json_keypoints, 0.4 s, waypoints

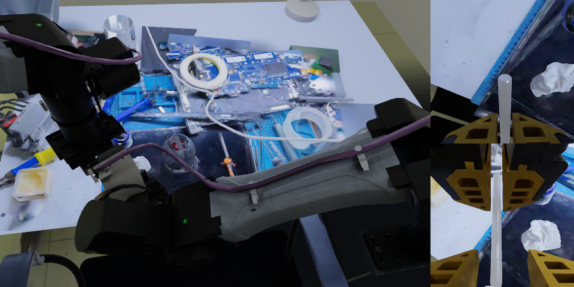R 163 71 77, 74 39 -55, 49 -87 3, 34. L 210 104 82, -9 -4 -99, 51 -86 -1, 7. Camera -77 -12 572, 52 -16 -84, -17 -98 9
{"right": {"points": [74.0, 24.0, 142.3, 149.6, 94.8, 75.9, 176.2, 47.5, 77.8]}, "left": {"points": [220.8, 109.0, 201.8, 216.5, 92.7, 82.3, 202.9, 115.7, 82.6]}}

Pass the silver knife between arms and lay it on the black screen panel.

{"right": {"points": [75.7, 28.1, 143.3, 151.4, 98.7, 77.8, 175.9, 55.9, 78.7]}, "left": {"points": [220.6, 108.9, 201.9, 215.2, 94.7, 82.3, 204.2, 113.7, 82.6]}}
